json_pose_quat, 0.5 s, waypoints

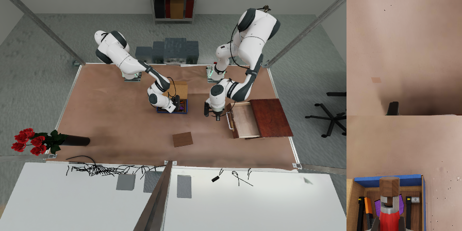R 464 58 173, -23 49 -84, 97 1 -26, 22. L 600 391 247, 17 34 -93, -98 14 -13, 0. Camera 854 35 1063, -31 -2 -95, -2 100 -1
{"right": {"position": [0.464, 0.058, 0.173], "rotation": [0.269, -0.700, -0.656, -0.088], "gripper": 0.022}, "left": {"position": [0.600, 0.391, 0.247], "rotation": [0.178, -0.652, 0.734, 0.072], "gripper": 0.000}}

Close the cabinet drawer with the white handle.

{"right": {"position": [0.456, 0.063, 0.164], "rotation": [0.143, -0.721, -0.676, -0.054], "gripper": 0.000}, "left": {"position": [0.598, 0.458, 0.214], "rotation": [0.105, -0.705, 0.695, 0.091]}}
